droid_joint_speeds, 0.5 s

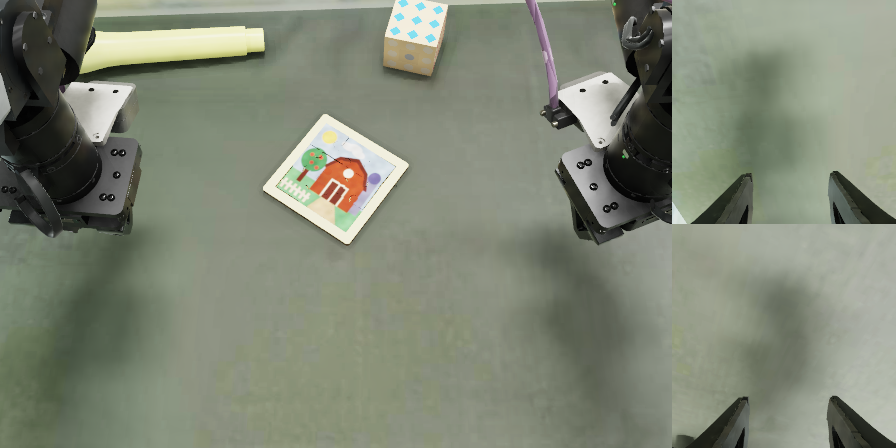R joints 3 86 64 -68 0 -19, 249 -215 125, 0 0 -100, 39 -92 0, 40. L joints -4 86 64 -69 0 1, 246 214 124, -2 1 -100, -8 -100 -1, 38. Camera -18 -13 718, 40 4 -92, 2 -100 -3

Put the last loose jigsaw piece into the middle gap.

done
